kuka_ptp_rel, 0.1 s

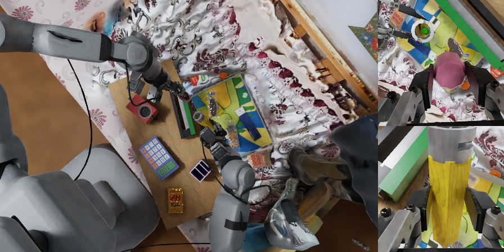R joints -11 48 -32 88 12 -18 -55, 521 -25 193, 17 62 -77, 96 5 26, 36. L joints 122 47 -69 -99 -5 -25 24, 511 102 287, 21 -50 -84, -31 78 -54, 35. Camera 438 -45 1390, 2 5 -100, 78 -63 -1

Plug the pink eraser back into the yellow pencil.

R: GRIP(0.0)
L: PTP_REL {A1 0.41, A2 -0.47, A3 -0.30, A4 -0.36, A5 1.44, A6 0.15, A7 -1.70}
L: GRIP(0.0)
